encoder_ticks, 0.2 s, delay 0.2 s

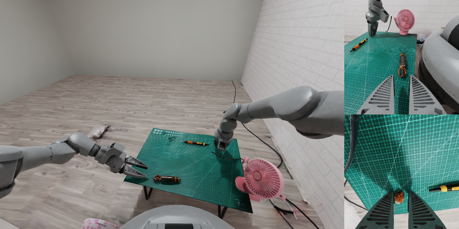R joints 40 -17 -148 -47 -10 19 26, 702 -290 20, 39 -15 -91, 36 93 0, 35. L joints -8 51 101 -47 -57 -36 -70, 473 167 66, -2 -83 -56, -100 3 0, 40. Base. Camera 39 23 691, 84 0 -54, 1 -100 1
2498,1852,358,1515,1929,2267,2349,35,1953,2624,3198,1514,1394,1638,1251,40,0,0,2048

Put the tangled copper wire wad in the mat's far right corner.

2524,1838,356,1462,1929,2247,2361,37,1953,2624,3198,1514,1394,1638,1251,41,0,0,2048
